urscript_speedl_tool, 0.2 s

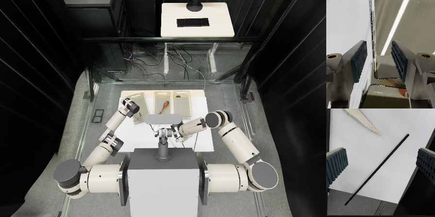R 188 1205 436, 32 86 40, 75 -48 45, 76. L -192 1202 587, 19 98 10, -29 -4 96, 31. Camera 1303, -1 87 48, 100 1 0

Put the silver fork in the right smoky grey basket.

speedl(in_tool([0.074, -0.201, 0.037, 0.66, 0.14, 0.19]), a=5) # right
rq_move(0) # right
speedl(in_tool([0.000, 0.000, 0.000, 0.00, 0.00, 0.00]), a=5) # left
rq_move(146) # left
